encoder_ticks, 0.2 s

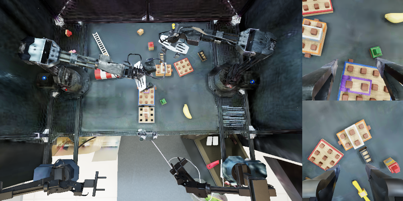R joints -19 1 11 1 76 98, 112 -121 160, -1 3 -100, 46 89 2, 47. L joints -6 3 19 11 25 -30, -39 -22 164, 0 -68 -74, -97 -19 17, 55. Camera -310 -5 1035, 19 -1 -98, -1 -100 1
1827,2056,2174,2062,2908,3163,47,1979,2083,2270,2178,2337,1701,55

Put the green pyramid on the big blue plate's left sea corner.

1769,2021,2245,2061,2894,3166,48,1952,2152,2130,2159,2483,1683,54
